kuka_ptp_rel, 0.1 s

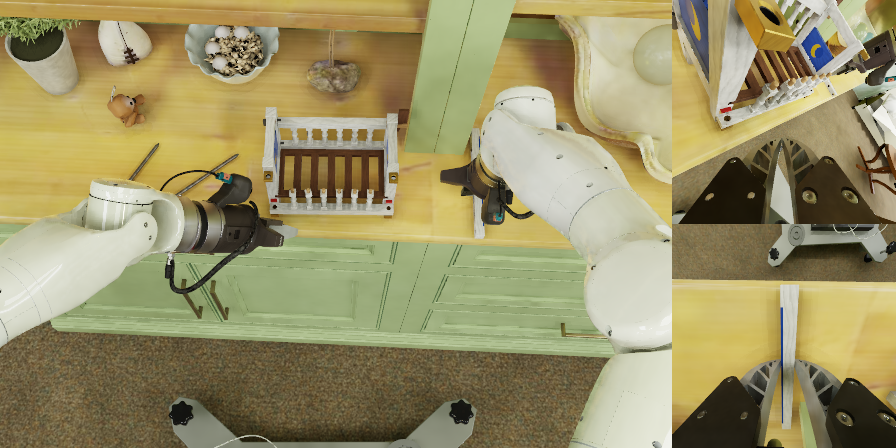R joints 6 -63 -48 -54 -30 -45 21, 588 -261 15, 18 -1 -98, 5 100 0, 14. L joints 14 -42 13 -84 -109 31 -12, 505 44 57, 26 -69 -68, -46 -70 54, 0. Camera 85 -26 1048, 40 0 -92, 0 -100 0

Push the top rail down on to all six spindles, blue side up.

R: PTP_REL {A1 0.00, A2 0.00, A3 -0.03, A4 0.00, A5 -0.09, A6 0.01, A7 -0.18}
R: GRIP(0.0)
